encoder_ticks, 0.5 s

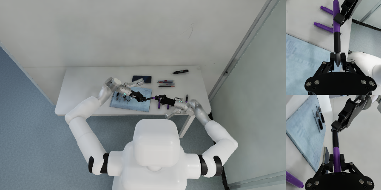R joints 43 40 -61 -73 -37 -41 -10, 512 -49 106, 37 92 -10, 15 5 99, 14. L joints -78 38 91 -70 -62 26 -55, 499 41 108, 0 -79 -62, -94 -21 26, 14. Camera -152 49 1179, 54 0 -84, 2 -100 1
2536,2507,1357,1219,1631,1577,1940,14,1165,2485,3079,1255,1341,2344,1423,14

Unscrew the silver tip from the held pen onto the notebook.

2528,2504,1361,1219,1617,1583,1920,0,1169,2563,3080,1198,1334,2342,1440,0
